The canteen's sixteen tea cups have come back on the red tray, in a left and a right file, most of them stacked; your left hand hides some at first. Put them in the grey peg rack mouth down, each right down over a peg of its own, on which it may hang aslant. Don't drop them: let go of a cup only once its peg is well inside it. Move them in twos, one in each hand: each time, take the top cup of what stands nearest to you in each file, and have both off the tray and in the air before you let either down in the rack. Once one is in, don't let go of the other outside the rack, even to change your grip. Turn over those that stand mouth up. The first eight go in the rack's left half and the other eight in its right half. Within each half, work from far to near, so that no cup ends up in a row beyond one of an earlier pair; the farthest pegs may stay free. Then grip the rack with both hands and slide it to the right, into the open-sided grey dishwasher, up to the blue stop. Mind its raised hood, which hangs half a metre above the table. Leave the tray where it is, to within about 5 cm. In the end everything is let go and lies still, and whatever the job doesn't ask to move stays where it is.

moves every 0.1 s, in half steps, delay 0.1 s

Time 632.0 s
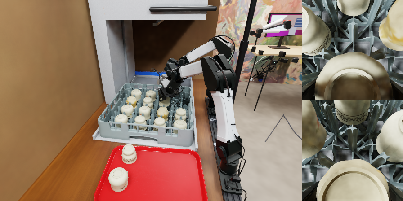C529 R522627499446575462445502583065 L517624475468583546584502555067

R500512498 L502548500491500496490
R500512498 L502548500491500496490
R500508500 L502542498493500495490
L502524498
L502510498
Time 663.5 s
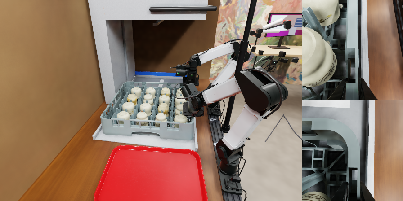C529 R566628518508586550599500484013 L554628447513568572599499484013

R531510559 L513512561495504505490
R529510559 L511512561495502505490
R527508558 L509510561495502505490
R525508558 L507510562495502507490
R523508558 L505510562495500507490
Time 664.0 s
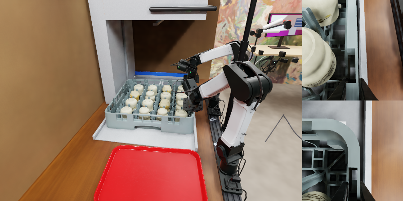C529 R569628530509586550599500483013 L557628459515568572598498481013

R519508559 L503512563495498507490
R515510560 L499512564496496509490
R511508561 L498512564498496509490
R509506561 L496510564498496509490
R509504561 L494508567498496509490
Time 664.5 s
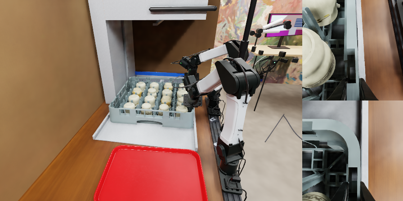C529 R573629542510585551598500482013 L559629470517569571598498479014

R508502564 L494506569498494509490
R508502566 L494506569498494509490
R508504566 L494508569498494509490
R510506565 L493508571498494509490
R510506565 L493510569500494508490
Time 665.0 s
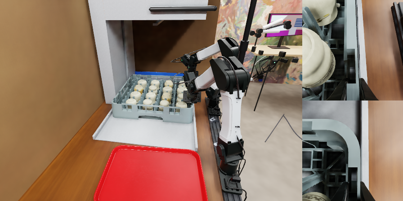C529 R575630554510585551598500482013 L561630483516569570598498479014

R512508565 L495510571500494508490
R514508563 L495512571499494506490
R516506564 L497510570499494506490
R518506564 L497510570499496506490
R518506564 L499510570499494506490
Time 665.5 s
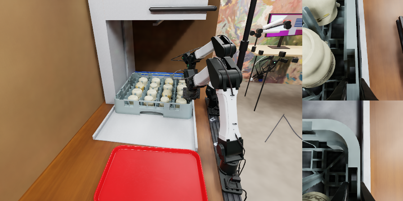C529 R576630567510585551598500481013 L563630495516569570598499479014

R520506563 L501512569499494506490
R520508563 L503512569499494506490
R522508563 L505512569499494506490
R522508563 L505512569499494506490
R524510562 L505514569499496506490
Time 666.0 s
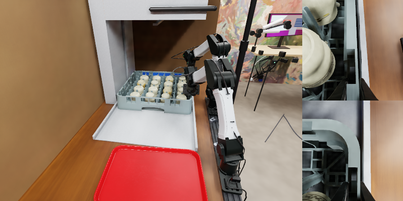C529 R579630579510585551598500482013 L565630507516570570598499479014

R524508562 L505514569499496506490
R524510562 L507514568499496506490
R523510560 L508516566499496506490
R524512556 L507518562501496506490
R521514538 L505518544501496506490
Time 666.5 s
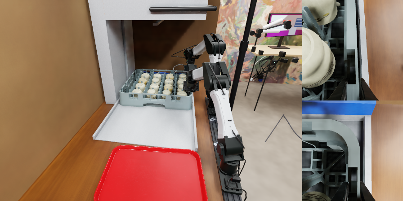C529 R580630591509585551598500482013 L568630519515570570598499480014

R521514532 L504520538501498506490
R521516530 L504522536499498506490
R522516524 L504522530499498506490
R523518520 L504524526499498506490
R522518518 L503524524499498506490
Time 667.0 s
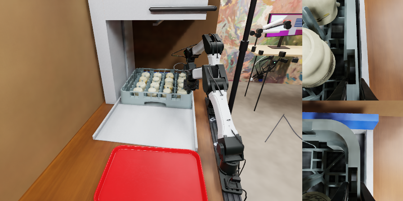C529 R581630596509585552599500483013 L569630524515570570598499481014

R523518520 L502524526499498506490
R523518520 L504526526499500506490
R525520519497502505490 L504526526499500506490
R525520519497502505490 L504526526499500506490
R525520519497504505490 L504526526499500506490
